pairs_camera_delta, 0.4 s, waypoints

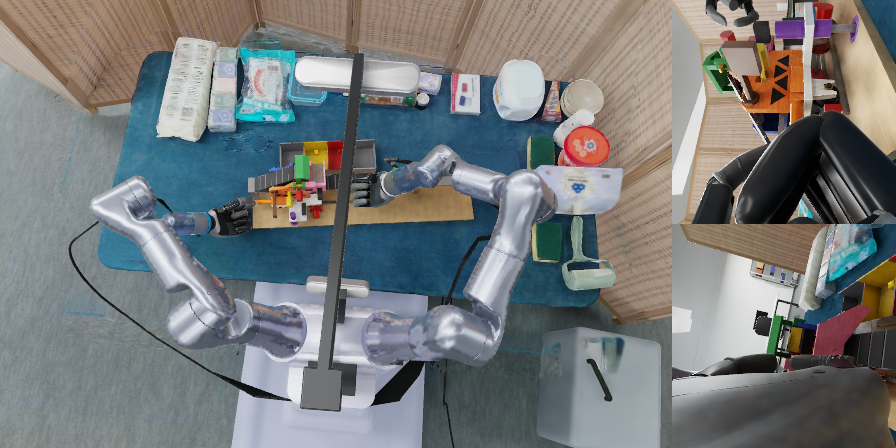R 17 -114 1201, -91 -38 19, 17 9 98, 12, tips -10 102 112, -23 122 132, -28 81 85, -45 82 78, -63 85 73. L -225 -63 1306, 76 -64 10, 6 22 97, 13, tips -6 94 115, 14 113 144, 16 84 79, 34 89 74, 51 87 66. Camera 1304, 0 -29 -96

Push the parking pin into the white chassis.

R: position x=-9 y=+8 z=+45 rotation rx=-15.4 ry=+0.2 rz=+9.9 grip=-1 thumb thumb_x=+0 thumb_y=+0 thumb_z=+0 | L: position x=+1 y=+0 z=+0 rotation rx=-0.1 ry=+0.1 rz=+0.1 grip=-2 thumb thumb_x=+0 thumb_y=+0 thumb_z=+0 index index_x=+0 index_y=+0 index_z=+0 middle middle_x=+0 middle_y=+0 middle_z=+0 little little_x=+0 little_y=+0 little_z=+0
